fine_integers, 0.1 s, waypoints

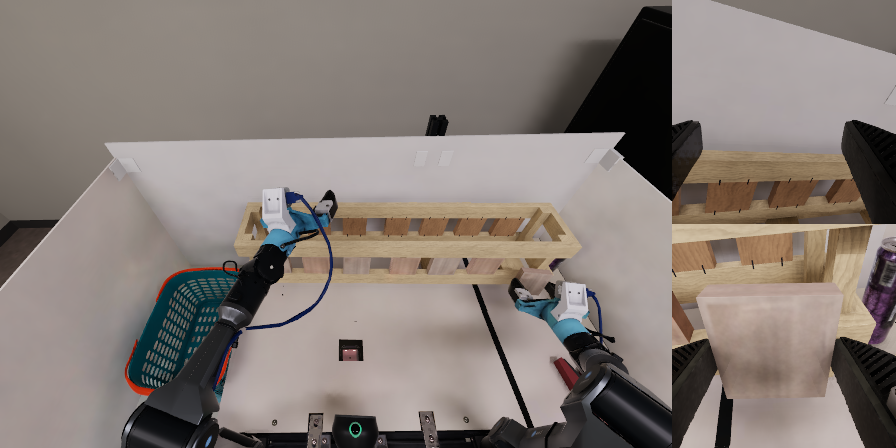R 356 -467 300, 93 -9 -35, -11 -99 -5, 77. L 469 140 539, 95 -30 -10, -26 -93 27, 94. Camera -49 71 1009, 67 1 -74, -1 -100 -2
35615,-46680,29966,25556,-1812,17750,7677,46860,14010,53863,20854,-262,18019,9400

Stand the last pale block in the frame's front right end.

37415,-46693,30766,25439,-1307,18135,3650,46883,14059,53811,20732,-333,18014,9480
